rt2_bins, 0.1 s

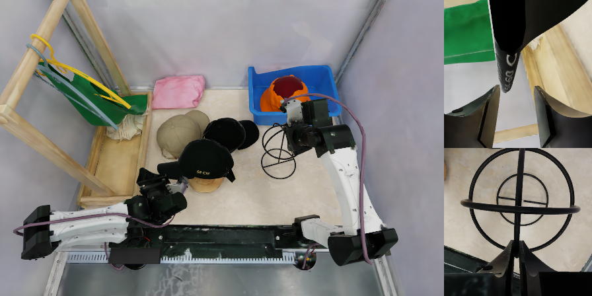R 255 -249 266, 54 22 -81, 42 -91 3, 6. L 196 258 166, 96 21 -21, -18 -14 -97, 40. Camera -166 -38 983, 50 2 -87, 1 -100 -2

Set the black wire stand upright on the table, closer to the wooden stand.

0 126 135 127 128 128 131 255 128 128 128 128 128 128 141
